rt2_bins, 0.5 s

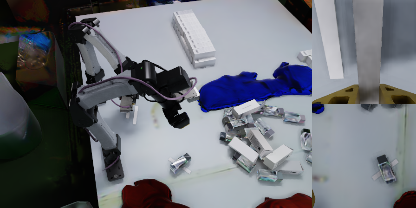R 276 -251 319, 48 0 -88, 3 -100 1, 94. L 142 48 45, -2 4 -100, -94 34 4, 15. Camera 38 -748 1086, 18 58 -80, 96 -29 0

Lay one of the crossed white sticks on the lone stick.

0 128 128 128 128 128 128 0 129 127 127 127 128 127 226
